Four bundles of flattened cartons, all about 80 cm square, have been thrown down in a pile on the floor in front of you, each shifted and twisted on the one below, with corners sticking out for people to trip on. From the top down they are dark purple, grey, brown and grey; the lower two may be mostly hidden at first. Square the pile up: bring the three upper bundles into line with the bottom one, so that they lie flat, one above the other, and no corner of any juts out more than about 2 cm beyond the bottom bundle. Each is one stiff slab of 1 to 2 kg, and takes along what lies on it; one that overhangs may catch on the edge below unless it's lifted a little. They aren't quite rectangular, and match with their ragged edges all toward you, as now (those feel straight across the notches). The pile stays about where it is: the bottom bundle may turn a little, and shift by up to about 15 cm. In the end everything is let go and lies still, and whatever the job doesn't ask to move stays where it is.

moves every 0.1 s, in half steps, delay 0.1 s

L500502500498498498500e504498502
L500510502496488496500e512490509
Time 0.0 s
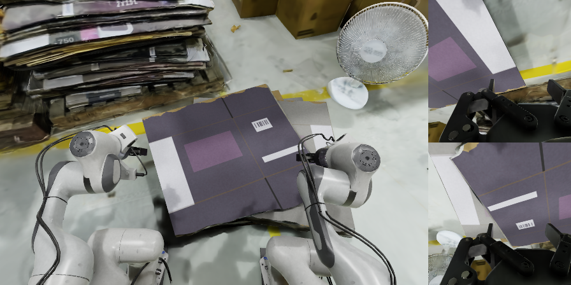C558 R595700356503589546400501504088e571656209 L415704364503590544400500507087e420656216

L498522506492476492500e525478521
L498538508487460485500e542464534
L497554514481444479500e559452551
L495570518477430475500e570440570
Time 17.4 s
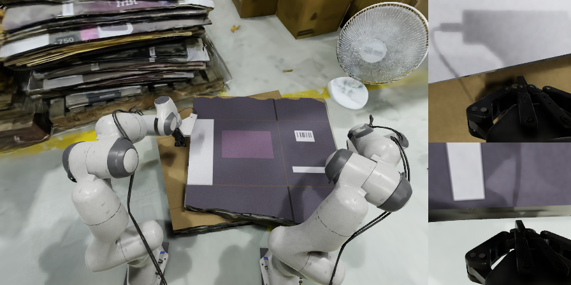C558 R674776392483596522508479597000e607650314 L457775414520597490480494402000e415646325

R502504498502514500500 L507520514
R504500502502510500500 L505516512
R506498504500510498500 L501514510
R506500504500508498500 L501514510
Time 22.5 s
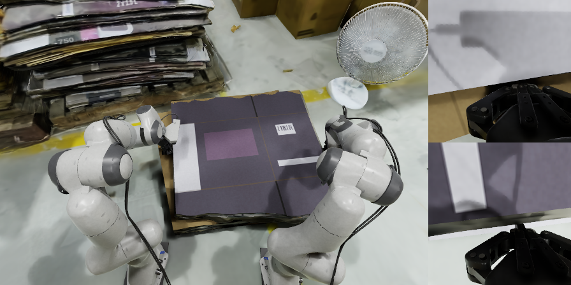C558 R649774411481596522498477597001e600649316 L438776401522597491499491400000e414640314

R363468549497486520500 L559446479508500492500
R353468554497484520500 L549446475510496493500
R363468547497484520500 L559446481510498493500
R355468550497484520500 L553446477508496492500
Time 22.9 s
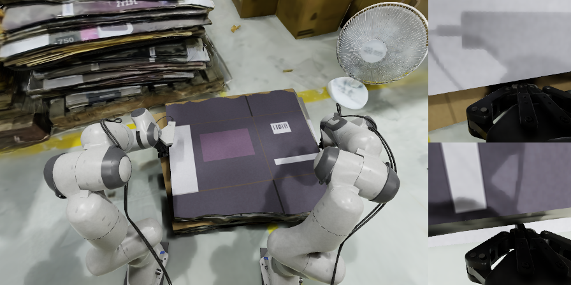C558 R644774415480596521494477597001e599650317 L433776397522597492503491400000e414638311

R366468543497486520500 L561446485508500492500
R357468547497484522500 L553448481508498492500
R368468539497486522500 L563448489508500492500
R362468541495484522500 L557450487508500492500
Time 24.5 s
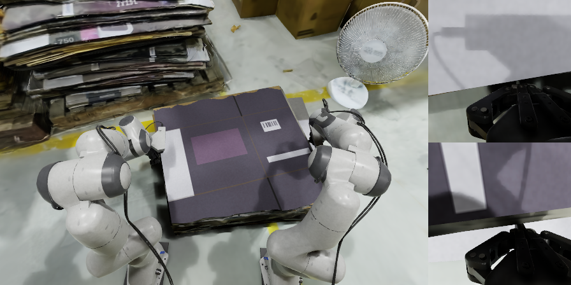C558 R634775423479596520487477596001e597652321 L425777388523597494510492401000e416635304

R451500511495494510500 L532484492504504496500
R467496514498496508500 L522482493504504498500
R479498515498496506500 L513484491
R489500515498498504500 L505486488
R497500516 L499488486
R499502516498498502500 L497488486
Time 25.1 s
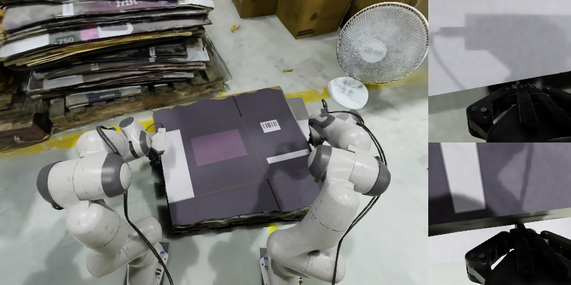C558 R634776423479596519487478597001e597652322 L425777388522597494510492401000e416635304

R505502516 L491488483
R511506513 L485488481
R515508513 L479486481
R519510511 L477486481
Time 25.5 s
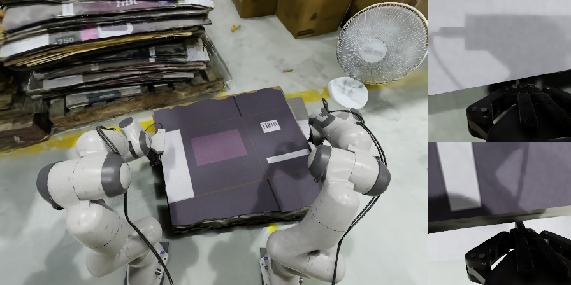C558 R634775424479596520486477596001e597653322 L424778387523597494509492401000e416635304

R521512511 L477484481
R518512509 L483484481
R514514509 L491482483
R508514506 L495482484
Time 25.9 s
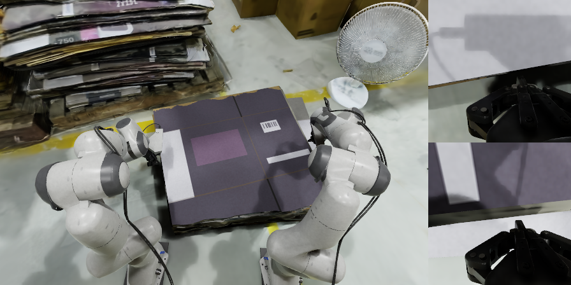C558 R636774425479596520487477596001e598653322 L421778387523597495510492401000e415635304

R506514506 L497482484
R506512506 L497482484
R506512506 L497482484
R506510506 L497484484
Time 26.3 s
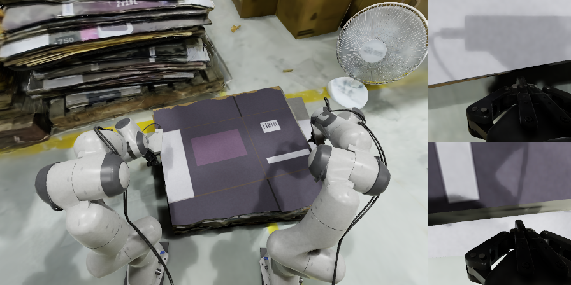C558 R636775425478596519487478597001e598654323 L421777387523597495509493401000e416634303

R504510506 L497486486
R502506504 L501490490
L502496496
L504500500
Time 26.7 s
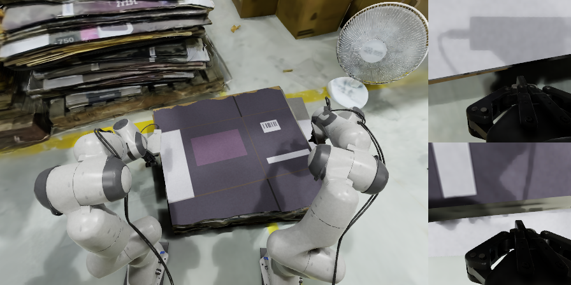C558 R637777426478596518487479597001e599656324 L420775385523597496509494401000e418633300

R496496498 L504504502
R496496498 L504504502
R498496496 L502504504
R498496496 L502504504
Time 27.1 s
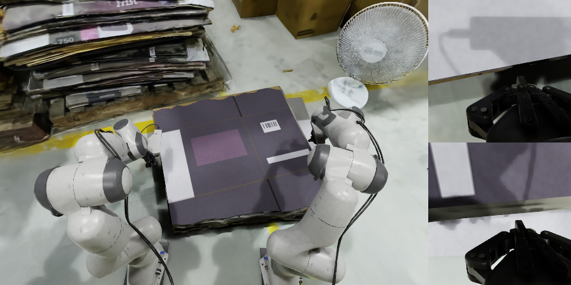C558 R637776426478596518486479597001e598656325 L421775384523597496508494401000e418633300

R500496496 L502504504
R498496496 L502504504
R498496496 L502504504
R496496498 L502504504
R496496498 L502502504
R496498498 L500500506
R496498496 L500500506
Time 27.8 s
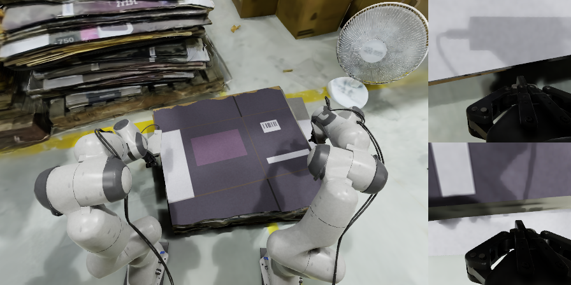C558 R637776426478596518486479597001e598656324 L421776384523597495508493401000e418633300

R496500496 L500498506
R496500496 L500500504
hold
hold
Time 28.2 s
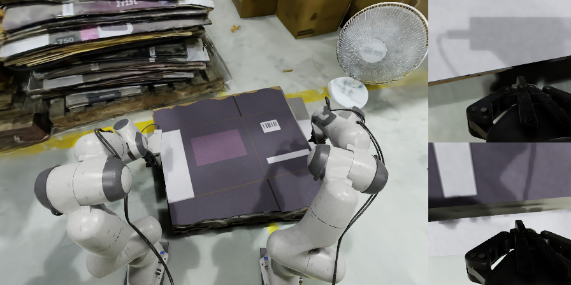C558 R637776425478596518486479597001e598655324 L421775385523597496509493401000e417634301

hold
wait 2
L494514500503496486500
L492528500506492470500
L492546500508492458500
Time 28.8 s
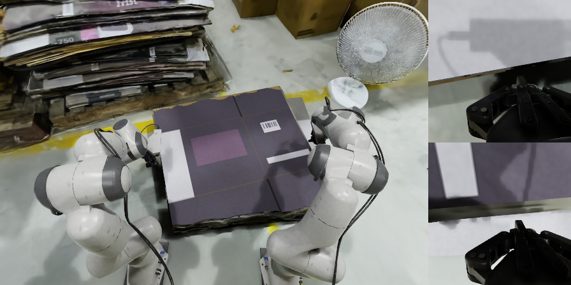C558 R637776425478596518486479597001e598655324 L421776385528596497511494401000e415634302

L494558500509494452500
L498546502506496464500
L508542508506498464500
L515534511508498466500
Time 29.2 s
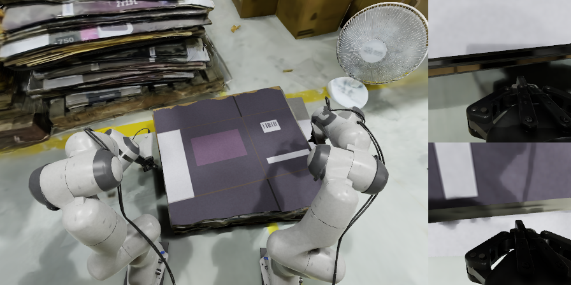C558 R637776425477596518486479597001e598655324 L420784384547588502515495401000e408637307

L517528511508498466500
L514522507505500476500
L514518507505500478500
L516514507505500480500
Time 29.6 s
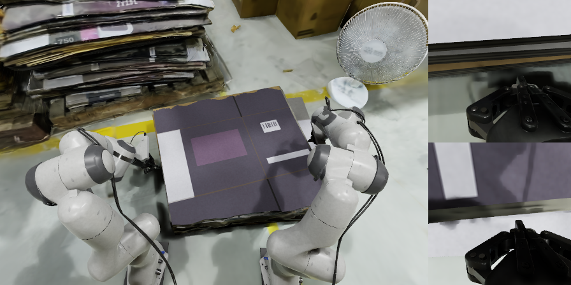C558 R637776425477596518486479597001e598655324 L421788385558582505516495401000e401641312

L518512507505500478500
L516514505505500478500
L516514505505500478500
L514514503505500480500
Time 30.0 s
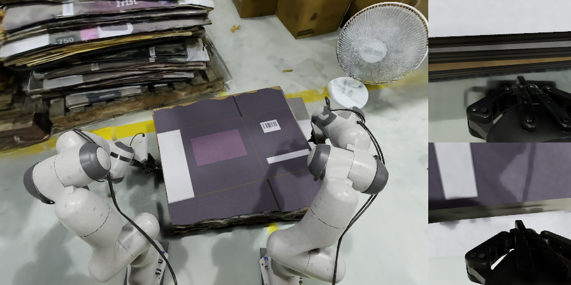C558 R637776425477596518486479597001e598655324 L423789386565576508517495402000e396644314

L510510503505500486500
L508504500504502492500
L506500500504502496500
L506496498
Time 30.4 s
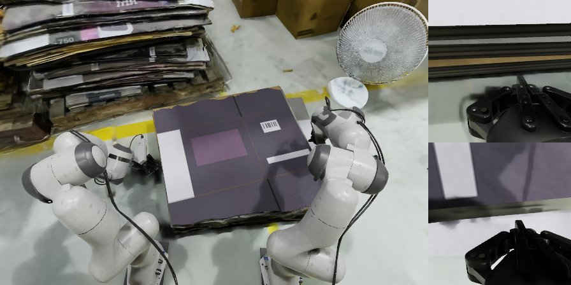C558 R637776425478596518486478597001e598655324 L424791387568572509518495402000e393646316

L506496498
L504498496
L502498496
L500498494
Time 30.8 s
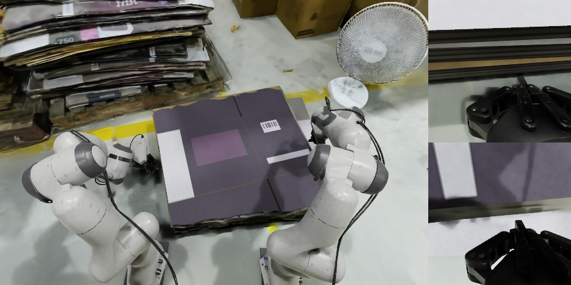C558 R637776425478596518486478597001e598655324 L424791387569572509517496402000e393647316

L500498494
L500500496
L500500496
L500500496
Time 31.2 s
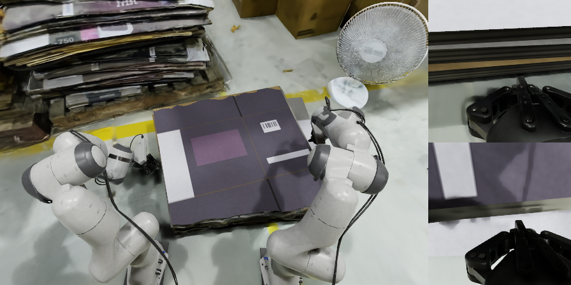C558 R637776425478596518486478597001e598655324 L424791387569572509517497402000e393647316

L500500496
L500500496
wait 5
R519502477498500506500 L510498503
R536502454497498514500 L522498505
R534500454497498514500 L522498505
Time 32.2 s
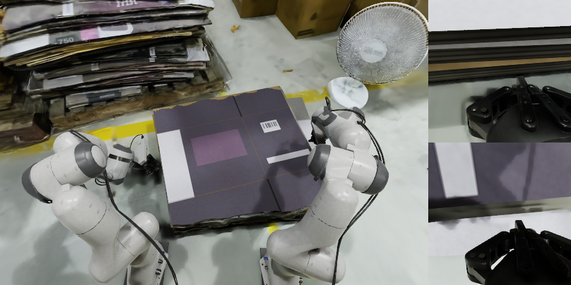C558 R638776424477596518486478597001e599655323 L425791387570571509517496402000e393647316

R537498438495498518500 L524498505498502500500
R534496430493496520500 L522498505
R517494445493496516500 L520500505
R519492439493496518500 L528488505498502498500
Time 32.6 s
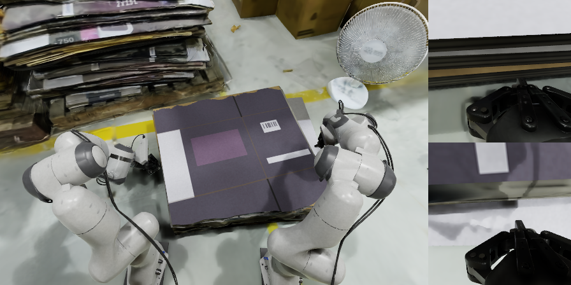C558 R646777415470594516487479597001e604655321 L427790387570571509517496402000e393646316

R522490431493496520500 L538476508498504494500
R515488445493496518500 L538474508498504494500
R523486435493498520500 L546462508498504492500
R526486429493498520500 L552452511499506490500
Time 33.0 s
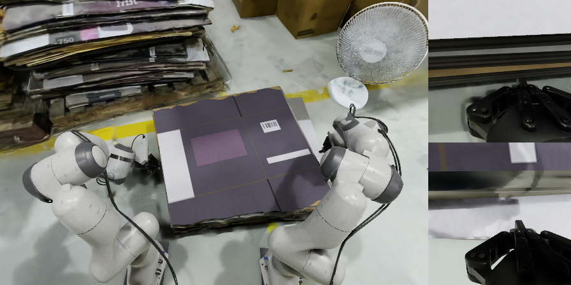C558 R650778406463592514488481597001e608655319 L427790387570571509517496402000e393646316

R519486445493498516500 L552450511499506490500
R525486437493496518500 L558440511499506488500
R530486431493496520500 L563428513499508486500
R523486445493496518500 L565426513499508486500
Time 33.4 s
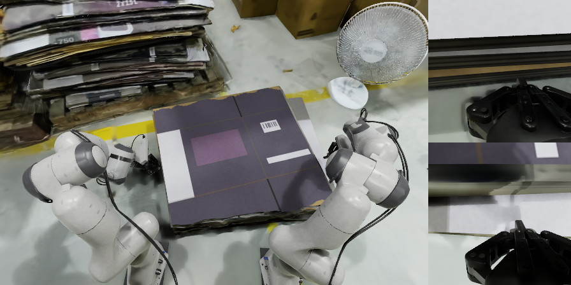C558 R653778396456589511488482598001e611655316 L427790387570571509517496402000e393646316

R531488440493498518500 L570422508499506486500
R536492434491496520500 L574416502501504486500
R527496447493496516500 L574418500499504486500
R533500440491496518500 L583422490501504486500
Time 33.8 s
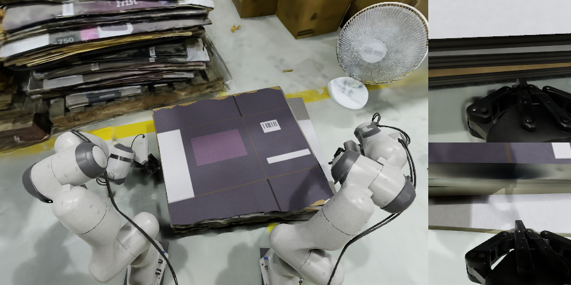C558 R658777387449585509489483598001e615656314 L427789387570571510518496402000e394645315

R538502432491496520500 L591428479501504486500
R529500445491496516500 L591432479499506484500
R537502438489496517500 L598438471501504484500
R540502430489494517500 L604440467501504484500
